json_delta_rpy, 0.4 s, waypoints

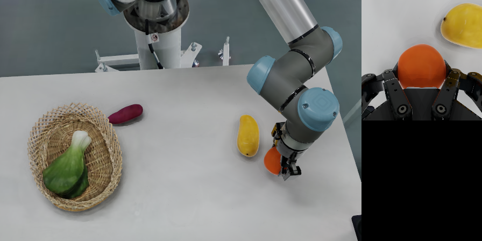R 427 561 57, 0 0 -100, -87 -49 0, 71. Camera 845 447 956, -42 -17 -89, -39 92 1

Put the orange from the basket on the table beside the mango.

{"arm": {"position": {"x": -1.0, "y": -0.6, "z": -25.7}, "grip": 0.41}}
